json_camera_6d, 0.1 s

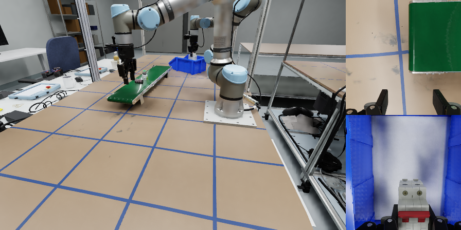R 188 -564 1622, 0 87 49, 66 -37 65, 38. L -217 -172 865, 0 87 49, 26 -47 84, 64. Camera 458, 0 -87 -49
{"right": {"position": [0.188, -0.564, 1.622], "rotation": [-0.747, -0.328, 0.578, 0.665, -0.368, 0.651], "gripper": 0.038}, "left": {"position": [-0.217, -0.172, 0.865], "rotation": [-0.965, -0.132, 0.228, 0.264, -0.473, 0.841], "gripper": 0.064}}

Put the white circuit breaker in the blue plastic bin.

{"right": {"position": [0.195, -0.543, 1.627], "rotation": [-0.738, -0.334, 0.587, 0.675, -0.363, 0.642], "gripper": 0.000}, "left": {"position": [-0.218, -0.172, 0.865], "rotation": [-0.965, -0.133, 0.228, 0.264, -0.472, 0.841], "gripper": 0.064}}
